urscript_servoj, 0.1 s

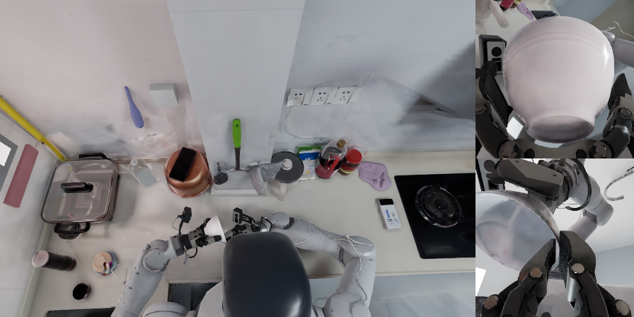R joints -30 -54 -2 -91 90 -4 50, 286 96 224, -18 96 20, -60 5 -80, 3. L joints 104 -44 -88 -121 -11 -32 -39, 310 110 267, 33 -94 1, -61 -20 76, 106. Camera 76 33 1307, 46 -1 -89, -4 -100 -1
servoj([-0.5175, -0.9493, -0.0368, -1.5829, 1.5714, -0.0636, 0.8674]) # right
rq_move(249) # right
servoj([1.8103, -0.7753, -1.5337, -2.1072, -0.1970, -0.5603, -0.6727]) # left
rq_move(31) # left

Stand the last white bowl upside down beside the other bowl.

servoj([-0.5211, -0.9524, -0.0372, -1.5677, 1.5773, -0.0621, 0.8913]) # right
rq_move(178) # right
servoj([1.8163, -0.7714, -1.5386, -2.1060, -0.1995, -0.5639, -0.6727]) # left
rq_move(117) # left
